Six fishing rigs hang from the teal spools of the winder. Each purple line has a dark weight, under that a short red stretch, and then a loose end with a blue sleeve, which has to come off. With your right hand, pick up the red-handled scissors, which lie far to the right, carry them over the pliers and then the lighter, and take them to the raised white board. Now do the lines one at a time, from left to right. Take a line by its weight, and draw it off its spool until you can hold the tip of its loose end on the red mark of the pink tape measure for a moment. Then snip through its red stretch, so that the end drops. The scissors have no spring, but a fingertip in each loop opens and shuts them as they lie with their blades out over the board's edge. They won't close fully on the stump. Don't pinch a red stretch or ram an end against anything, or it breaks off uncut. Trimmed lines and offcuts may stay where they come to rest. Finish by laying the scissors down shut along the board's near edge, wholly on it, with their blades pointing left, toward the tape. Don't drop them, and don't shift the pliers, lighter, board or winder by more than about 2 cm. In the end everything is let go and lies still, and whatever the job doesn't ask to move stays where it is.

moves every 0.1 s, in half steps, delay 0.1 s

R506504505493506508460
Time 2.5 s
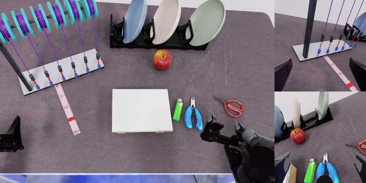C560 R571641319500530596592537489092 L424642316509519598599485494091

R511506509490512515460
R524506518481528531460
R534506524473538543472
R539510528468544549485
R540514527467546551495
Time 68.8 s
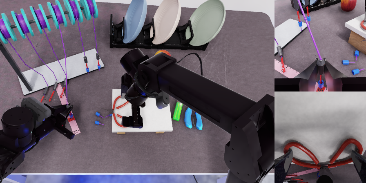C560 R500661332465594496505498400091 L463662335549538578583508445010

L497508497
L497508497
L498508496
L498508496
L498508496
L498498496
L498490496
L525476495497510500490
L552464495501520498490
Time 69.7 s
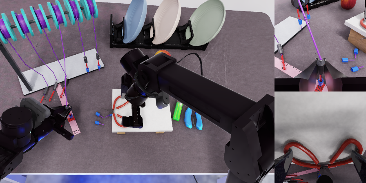C560 R500661332465594496505498400091 L465662333551543575581506442010

L586456492505532497490
L607448495510538495490
L601452500511532494490
L587460504509524492490
L569468509508512494490
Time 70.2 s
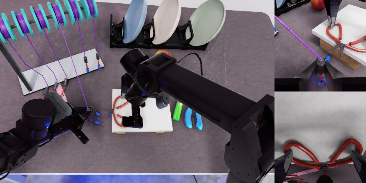C560 R500661332465594496505498400091 L483659330565545562567506426010

L561468515509506492490
L544468517509500492490
L532466518511498491490
L522464517511500491490
L517464514509500489490
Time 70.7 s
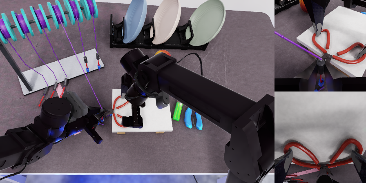C560 R500661332465594496505498400091 L491659330566546560565506424010

L514464512509500489490
L514466512509500489490
L514464512511500491490
L514464512511500491490
L511470512509500492490
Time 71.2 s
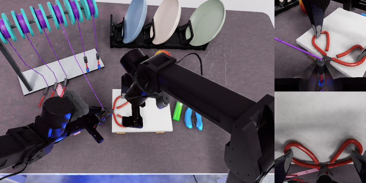C560 R500661332465594496505498400091 L492657331567543560565506424010

L506482508505500494490
L502492504
L502496501
hold
hold
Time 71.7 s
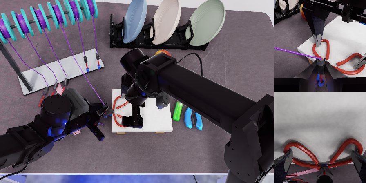C560 R500661332465594496505498400091 L493655332568540561565507424010

hold
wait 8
R500500500500500500460
R500500500500500500460
R500500500500500500460
R500500500500500500460
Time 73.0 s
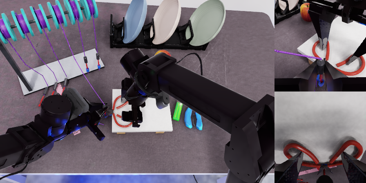C560 R500661332465593496505498400047 L493655332568540561565506424010

R502500501500500500460
R502500501500500500469
R500500500500500500470
R500500500500500500470
hold
